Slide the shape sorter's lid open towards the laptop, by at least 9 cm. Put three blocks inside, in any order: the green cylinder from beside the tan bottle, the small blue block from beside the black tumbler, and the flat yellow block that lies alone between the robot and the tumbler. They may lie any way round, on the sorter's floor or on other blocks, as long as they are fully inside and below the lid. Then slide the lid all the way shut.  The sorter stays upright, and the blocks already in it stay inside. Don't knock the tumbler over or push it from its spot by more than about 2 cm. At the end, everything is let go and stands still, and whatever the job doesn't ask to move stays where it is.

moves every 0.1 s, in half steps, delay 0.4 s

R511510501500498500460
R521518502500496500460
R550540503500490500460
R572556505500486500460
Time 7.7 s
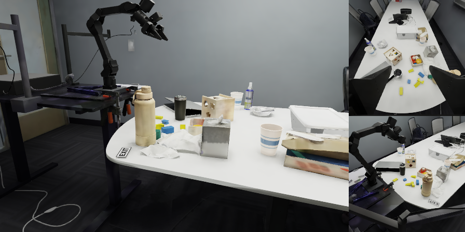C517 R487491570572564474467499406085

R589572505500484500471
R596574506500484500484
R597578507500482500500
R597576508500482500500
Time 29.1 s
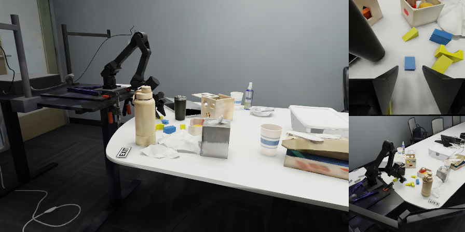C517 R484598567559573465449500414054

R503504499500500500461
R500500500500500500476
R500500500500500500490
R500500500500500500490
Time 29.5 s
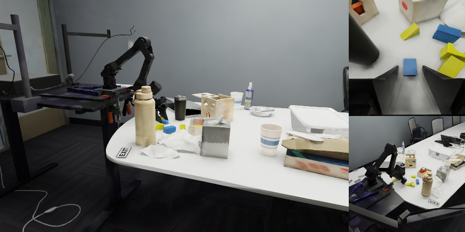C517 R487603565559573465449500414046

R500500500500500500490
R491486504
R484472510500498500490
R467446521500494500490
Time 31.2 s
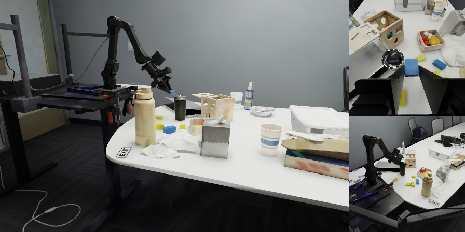C517 R498559575565573479469500405026

R622482512500488500490
R627492510500488500490
R625510509500488500490
R623524506498490499490
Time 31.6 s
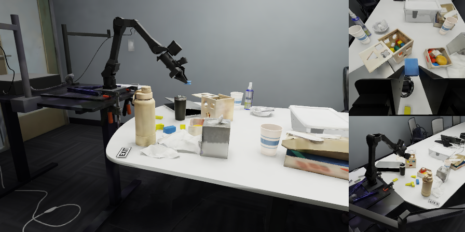C517 R522548578567572485478500402026

R613544499498492499490
R603558496
R583560495502496501490
R568552494
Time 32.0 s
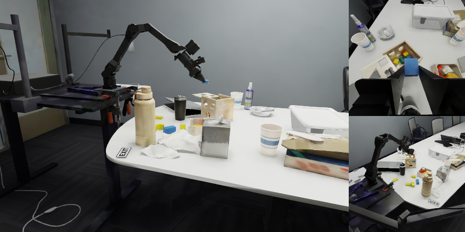C517 R547548580568573491486500401025

R545534496500496500490
R528520498
R512510499
R504504497
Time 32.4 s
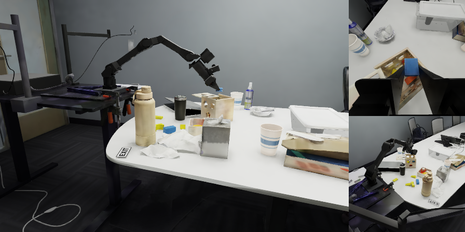C517 R566560579568573493490500401025

R501498498
hold
hold
hold
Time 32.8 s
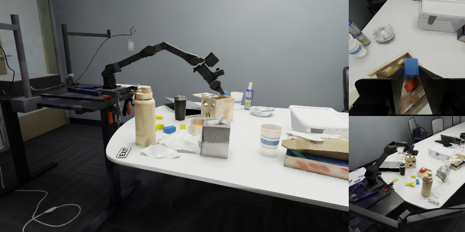C517 R571564579568573494492500400025

hold
R502518501
R503536499
R504550502
R504552502
R503538499500502500490
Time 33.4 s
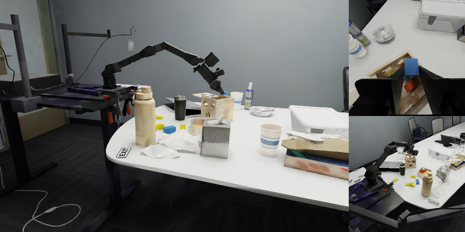C517 R571564578569573494491500400025

R500528500
R500514500
R500506500
R500500500501500503514
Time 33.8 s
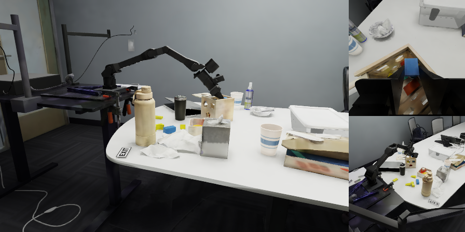C517 R571573578568573494491500400025

R500500500501500503511
R501500498500502500508
hold
hold
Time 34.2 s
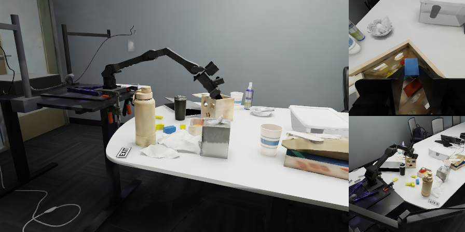C517 R571576579568573494491500400026

hold
hold
hold
hold
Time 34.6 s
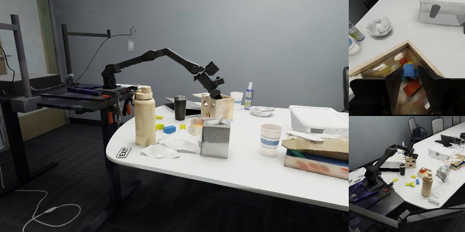C517 R571576578568573494490500400034

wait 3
R495484502501500503500
R489468504
R455456504501504507520
R422456508502506510520
R389466511503508513509
R372472514503508513500
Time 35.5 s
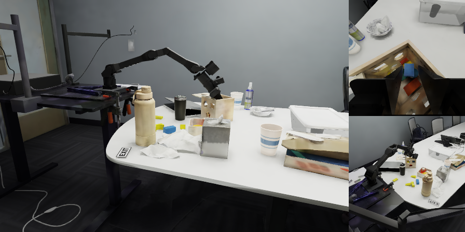C517 R571574579567574494490500400034

R367478516503508513500
R367480516504506513500
R368488514503506513500
R369496515504506511500
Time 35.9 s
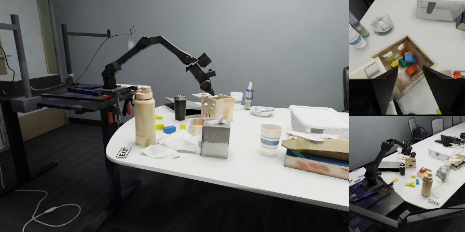C517 R554565581562578492487501401054

R369510515503508513500
R369518515503508513500
R371530516503506513500
R374540515503506513500
